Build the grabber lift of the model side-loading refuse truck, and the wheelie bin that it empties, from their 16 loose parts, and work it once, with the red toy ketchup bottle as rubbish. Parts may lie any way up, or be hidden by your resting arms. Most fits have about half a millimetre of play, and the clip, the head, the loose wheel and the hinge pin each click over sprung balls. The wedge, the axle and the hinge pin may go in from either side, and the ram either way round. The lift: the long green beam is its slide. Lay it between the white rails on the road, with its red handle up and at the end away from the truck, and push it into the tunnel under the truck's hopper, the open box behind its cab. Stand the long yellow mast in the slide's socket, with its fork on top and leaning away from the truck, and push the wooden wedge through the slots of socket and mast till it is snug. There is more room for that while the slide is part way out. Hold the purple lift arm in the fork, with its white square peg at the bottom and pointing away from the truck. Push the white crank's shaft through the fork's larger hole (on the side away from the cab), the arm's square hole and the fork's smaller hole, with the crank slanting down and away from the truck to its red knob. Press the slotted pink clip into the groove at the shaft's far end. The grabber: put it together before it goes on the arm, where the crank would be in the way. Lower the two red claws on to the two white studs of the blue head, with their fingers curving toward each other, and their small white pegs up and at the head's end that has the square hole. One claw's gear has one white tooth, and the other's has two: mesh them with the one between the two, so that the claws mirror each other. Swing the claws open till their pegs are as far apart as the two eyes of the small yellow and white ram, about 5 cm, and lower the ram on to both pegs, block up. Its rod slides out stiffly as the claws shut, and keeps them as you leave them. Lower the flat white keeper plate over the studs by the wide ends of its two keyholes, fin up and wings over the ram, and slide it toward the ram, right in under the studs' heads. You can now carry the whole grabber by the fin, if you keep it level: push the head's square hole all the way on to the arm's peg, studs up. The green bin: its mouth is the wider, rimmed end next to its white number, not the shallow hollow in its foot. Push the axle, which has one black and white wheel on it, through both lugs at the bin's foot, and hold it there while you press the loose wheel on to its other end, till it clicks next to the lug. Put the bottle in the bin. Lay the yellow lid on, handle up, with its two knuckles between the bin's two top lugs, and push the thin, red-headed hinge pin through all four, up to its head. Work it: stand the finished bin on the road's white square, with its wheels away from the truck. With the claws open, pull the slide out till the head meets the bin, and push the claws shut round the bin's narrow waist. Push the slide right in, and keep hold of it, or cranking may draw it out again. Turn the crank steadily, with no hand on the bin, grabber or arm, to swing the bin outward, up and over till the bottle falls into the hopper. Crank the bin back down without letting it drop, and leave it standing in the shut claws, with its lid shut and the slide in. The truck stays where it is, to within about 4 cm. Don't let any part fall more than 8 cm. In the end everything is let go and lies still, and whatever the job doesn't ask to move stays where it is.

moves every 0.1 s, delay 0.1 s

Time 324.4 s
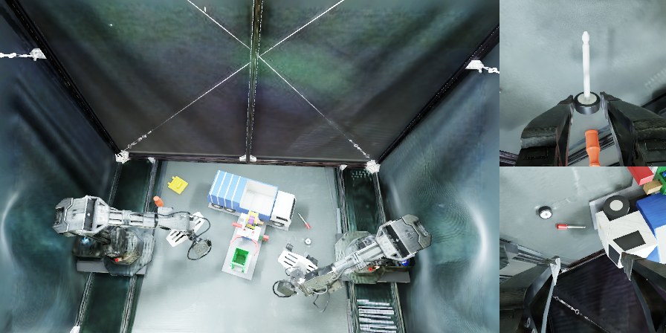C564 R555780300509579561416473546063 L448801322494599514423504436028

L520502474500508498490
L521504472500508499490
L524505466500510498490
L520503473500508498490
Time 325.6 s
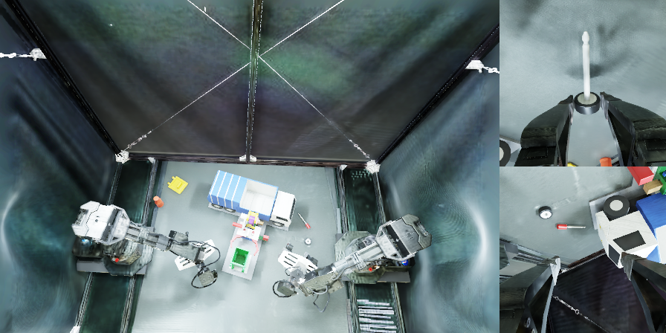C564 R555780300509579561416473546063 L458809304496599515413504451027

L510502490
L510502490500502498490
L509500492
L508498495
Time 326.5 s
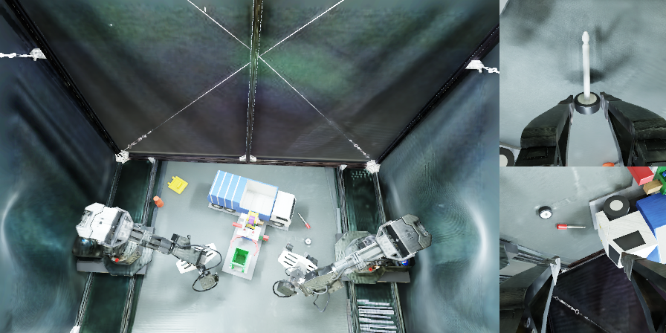C564 R555780300509579561416473546063 L460810302497599515412505453027

L503498497
L502498499
hold
hold
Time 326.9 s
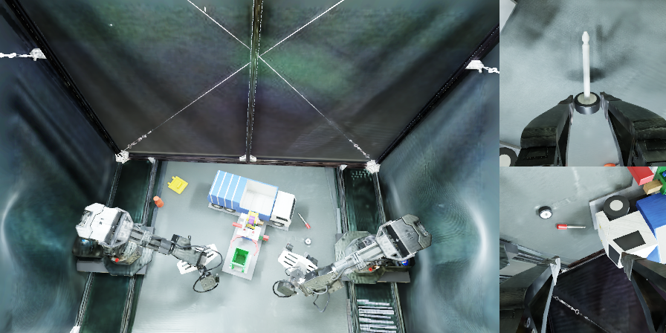C564 R555780300509579561416473546063 L461810301498599515412505453027

hold
hold
L501500500
L502501499
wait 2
L500504500
L500506500
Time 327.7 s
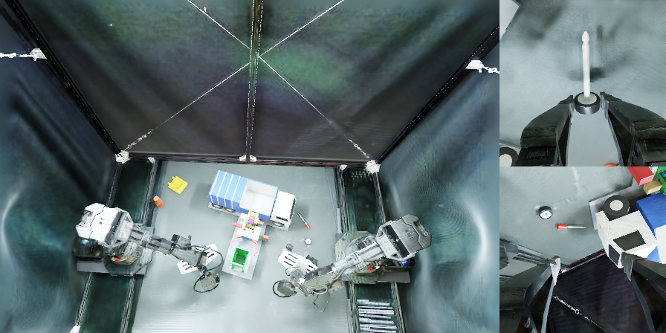C564 R555780300509579561416473546063 L461810301499599515412506453027

L499509500
L498510500
L498511500
L497512501
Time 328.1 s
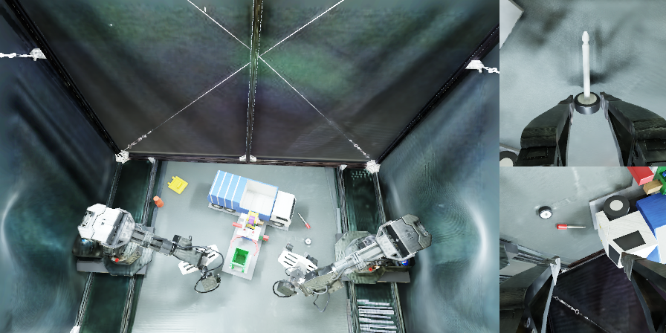C564 R555780300509579561416473546063 L463812301500599515412507453027

L496512501
L495509501
L494506501
L493505502
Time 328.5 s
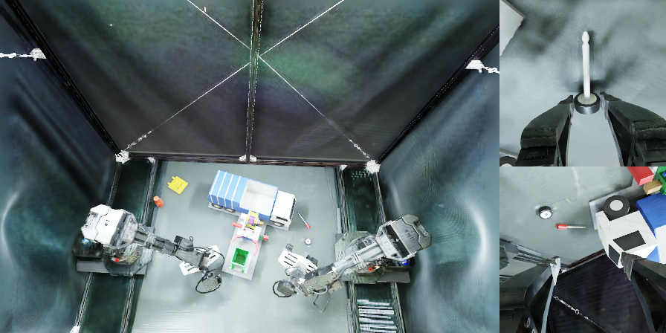C564 R555780300509579561416473546063 L463814301500599515412507453027

L493505502
L494504502
L493504502
L495503501
L497503501
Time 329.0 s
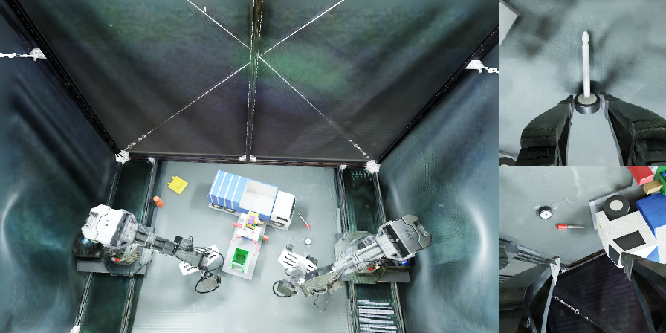C564 R555780300509579561416473546063 L462814301499599515412506453027

hold
hold
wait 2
L499500500500501500522
L500500500500501500522
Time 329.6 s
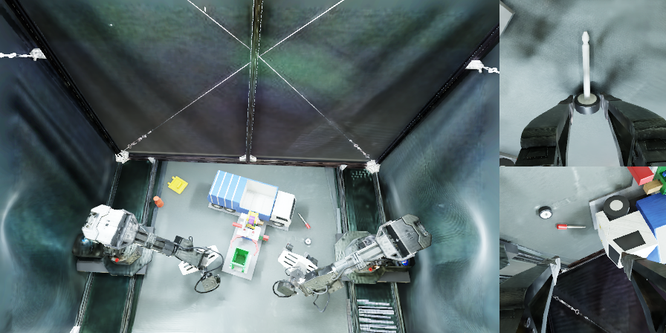C564 R555780300509579561416473546063 L462815301498599515412506453030

L500500500500500500518
hold
hold
hold
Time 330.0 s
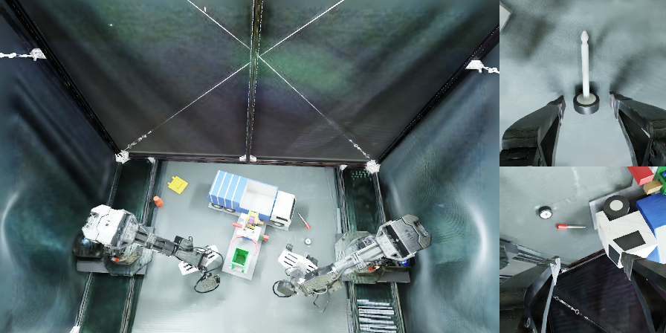C564 R555780300509579561416473546063 L461815301498599515412506453048

hold
L500492499
L502485497
L504473495
L508464493
L507469495492500494500
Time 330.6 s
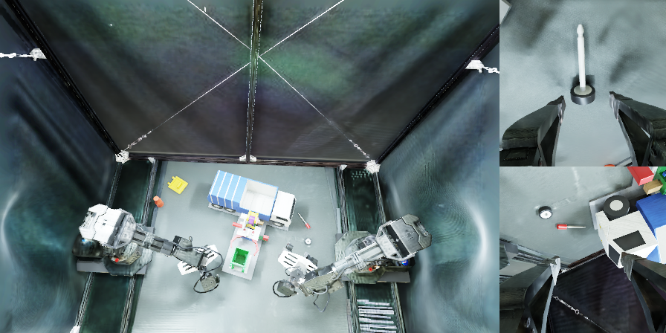C564 R555780300509579561416473546063 L461809301496599516412504453048

L505477498485500490500
L502485505481499487500
L498489510480498487500
L496491511480497488500
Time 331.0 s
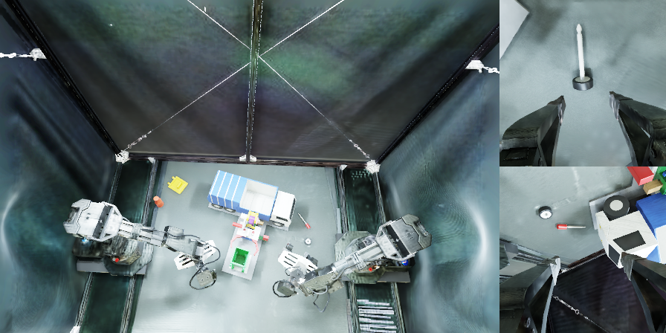C564 R555780300509579561416473546063 L461804301508600496411505455048

L495493511481497489500
L497495507487497492500
L498496506488497493500
L498497505488499493500
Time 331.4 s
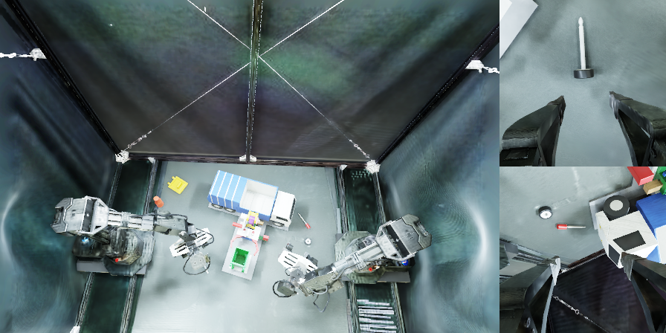C564 R555780300509579561416473546063 L459803305517596478412505453048

L497498506489498494500
L498499506488497493500
L498500504486498492500
L499500504489497494500
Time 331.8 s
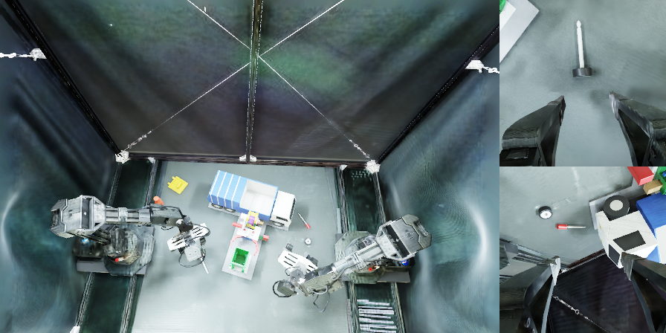C564 R555780300509579561416473546063 L458803307525590465412507453048

L500502500487497494500
L501505496484498493500
L500505498487497495500
L500502499492497498500
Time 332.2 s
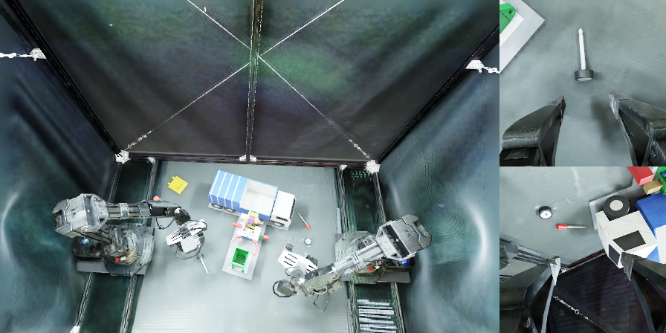C564 R555780300509579561416473546063 L458805308533582453413507451048

L500501498496498500500
L500500498
hold
hold
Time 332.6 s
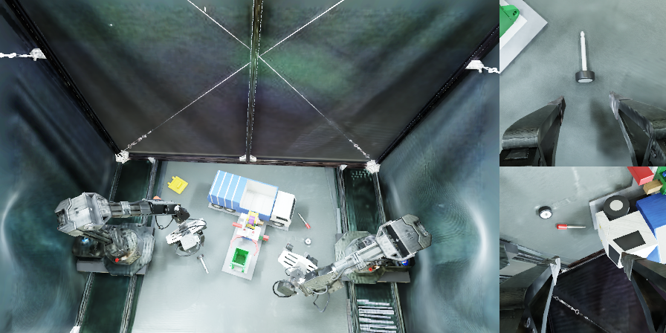C564 R555780300509579561416473546063 L458805307534581451414506450048

hold
hold
hold
hold
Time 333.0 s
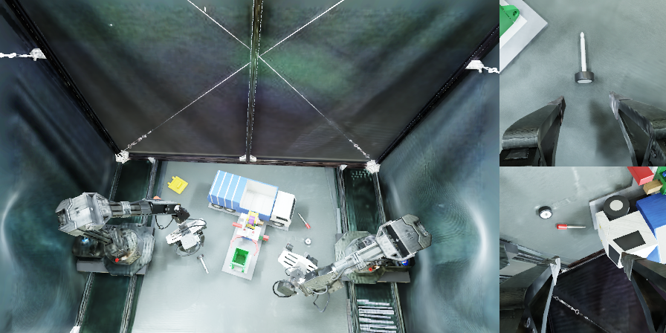C564 R555780300509579561416473546063 L458805307534580451414505449048

L501503498500501500496
L503505496
L504510492
L505513490
L505514489
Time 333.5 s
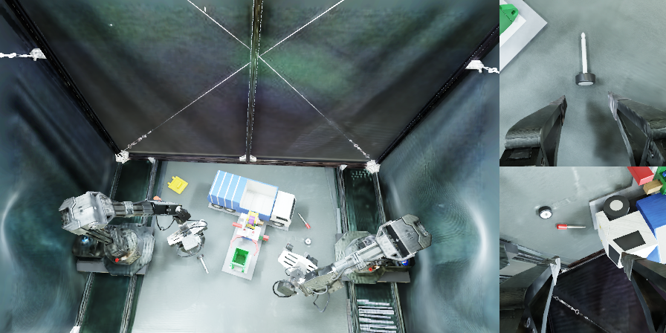C564 R555780300509579561416473546063 L459808306534580450414505449045

L503509493
L503507494
L502507494
L503507493
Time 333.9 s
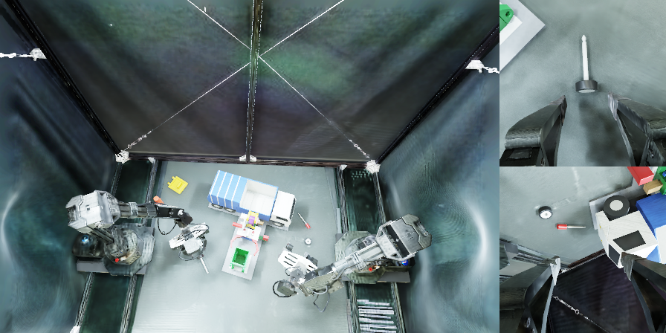C564 R555780300509579561416473546063 L461811304534580450414505449045

L502507493
L502507494
L502507494
L501505495
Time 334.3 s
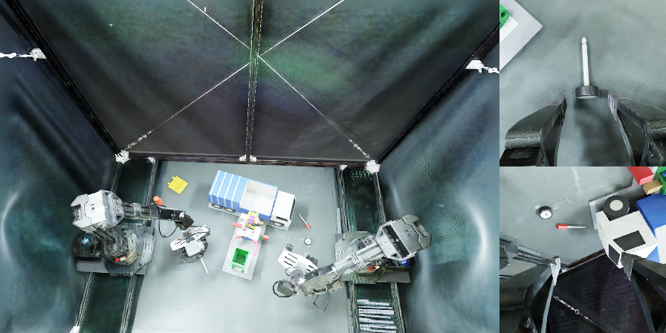C564 R555780300509579561416473546063 L461813303534580450414505449045

L501502496
L500501498
L500501498
L500501498
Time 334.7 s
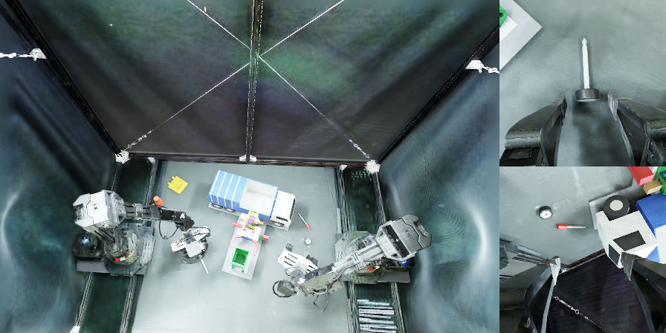C564 R555780300509579561416473546063 L461814302534580450414505449045

hold
hold
L499500499501500500460
L500500500501500500460
L500499500500500500470
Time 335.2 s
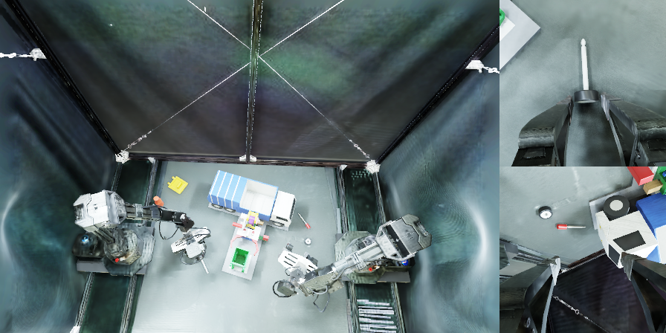C564 R555780300509579561416473546063 L461814302533580451414505450027

L500499500500500500474
L500499500501500500474
L500499500501500500474
hold
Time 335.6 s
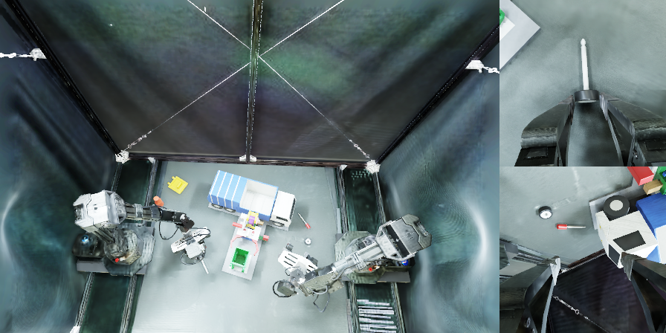C564 R555780300509579561416473546063 L461814302533581451414505450027

hold
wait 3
L500494500
L499489500
L500482500
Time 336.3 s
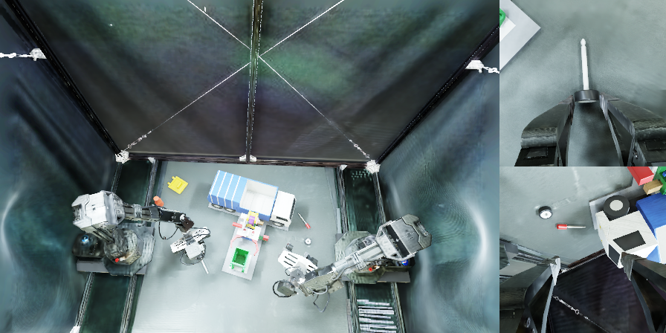C564 R555780300509579561416473546063 L461813302533581451414505449027

L501476500
L503480502507498499490
L505486503515496499490
L507493502518494498490
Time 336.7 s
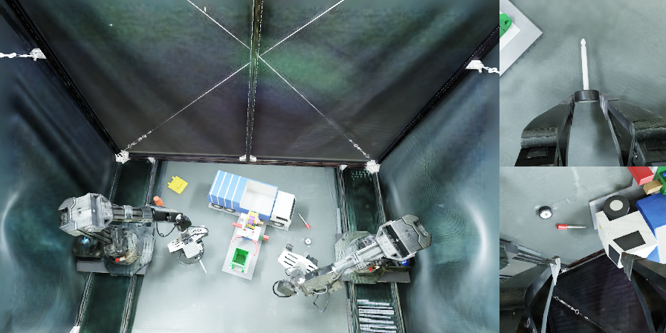C564 R555780300509579561416473546063 L460806302534584458416507446027

L506496501518493497490
L506499502516491495490
L507500502514491493490
L508501501510490492490
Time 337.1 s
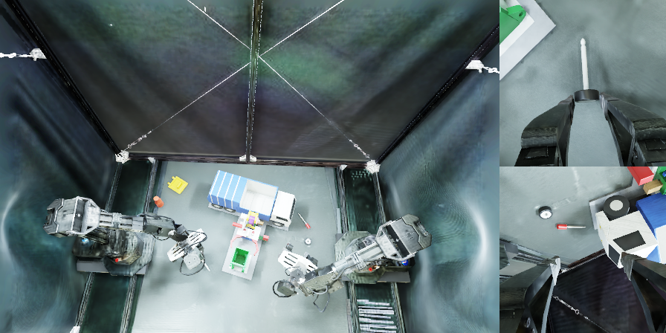C564 R555780300509579561416473546063 L461805301541589480423521439027

L509502501508490491490
L510503500505490490490
L511504499503490490490
L512505499500490490490
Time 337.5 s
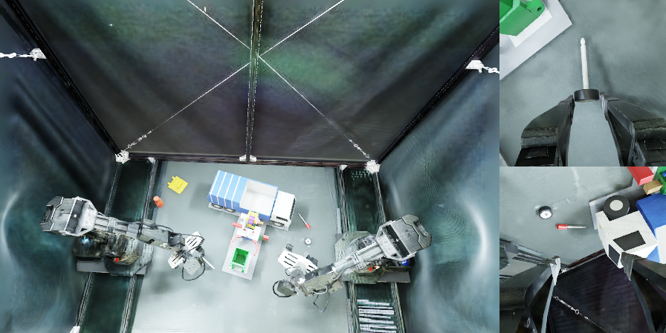C564 R555780300509579561416473546063 L463806301552585492436532430027

L511507498498490491490
L511508498494490492490
L512509497492490492490
L512509497488488492490
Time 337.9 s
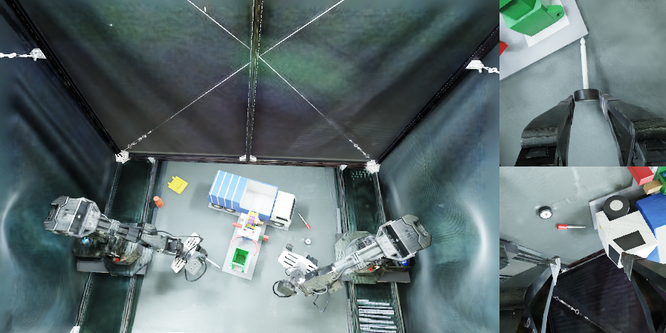C564 R555780300509579561416473546063 L466808300561579495450533420027

L511509497486489494490
L508506497491495496490
L507506499493497497490
L507506499490495497490
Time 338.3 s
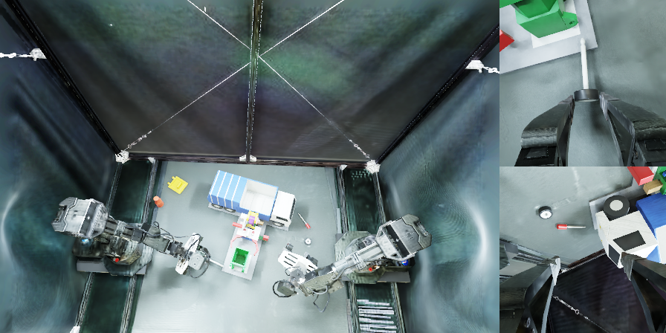C564 R555780300509579561416473546063 L469810298567574492462524410027

L507506500489494497490
L507506500488493498490
L507506499486493499490
L506505499489494499490
